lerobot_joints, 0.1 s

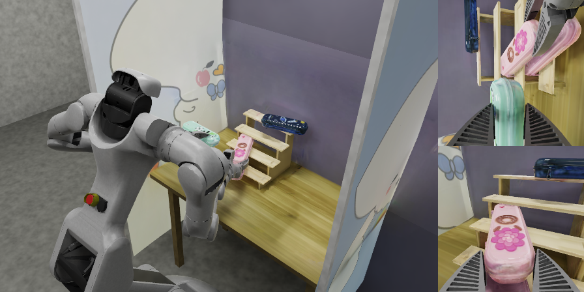R joints -50 7 -30 -77 -5 -9 -11, 636 111 127, 90 32 -31, 35 -94 4, 77. L joints 67 61 29 -130 42 45 -5, 564 251 215, 93 -6 -35, -35 3 -93, 47. Base. Camera -564 -753 1215, 64 52 -56, 63 -77 0
{"right_j1.pos": -50.0, "right_j2.pos": 6.9, "right_j3.pos": -30.1, "right_j4.pos": -77.1, "right_j5.pos": -4.9, "right_j6.pos": -8.8, "right_j7.pos": -11.3, "right_grip.pos": 64, "left_j1.pos": 67.1, "left_j2.pos": 60.5, "left_j3.pos": 28.8, "left_j4.pos": -130.5, "left_j5.pos": 42.1, "left_j6.pos": 44.7, "left_j7.pos": -4.9, "left_grip.pos": 39, "forward.pos": 0.0, "left.pos": 0.0, "turn_left.pos": 0.0}

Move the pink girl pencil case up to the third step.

{"right_j1.pos": -50.0, "right_j2.pos": 6.8, "right_j3.pos": -30.2, "right_j4.pos": -77.2, "right_j5.pos": -4.9, "right_j6.pos": -8.9, "right_j7.pos": -11.2, "right_grip.pos": 57, "left_j1.pos": 67.1, "left_j2.pos": 60.5, "left_j3.pos": 28.8, "left_j4.pos": -130.5, "left_j5.pos": 42.1, "left_j6.pos": 44.7, "left_j7.pos": -4.9, "left_grip.pos": 30, "forward.pos": -0.2, "left.pos": 0.1, "turn_left.pos": 0.0}
